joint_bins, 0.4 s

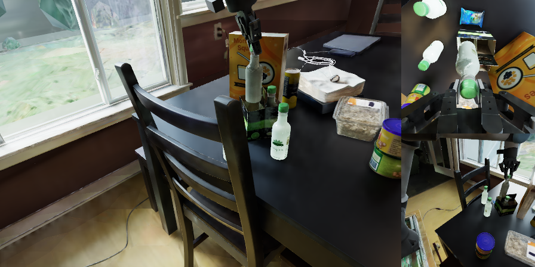R joints -189 -61 68 -94 -108 -82, 685 -49 292, -9 -30 -95, 96 -29 0, 25. Camera 96 396 482, 77 -34 -53, -45 -89 -8

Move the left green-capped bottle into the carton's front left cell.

127 130 139 115 128 127 0
